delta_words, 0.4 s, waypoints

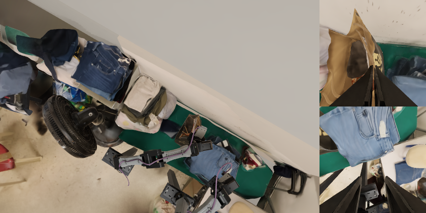R 338 1324 -297, 16 99 0, 69 -11 -72, 44. L 252 1453 5, 20 81 54, 91 5 -41, 2. Camera 1698, 0 99 12, 100 0 0

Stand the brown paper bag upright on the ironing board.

R right 0 tipaway 0 open 1 L left 4 up 2 near 1 cw 1 tipleft 3 open 33
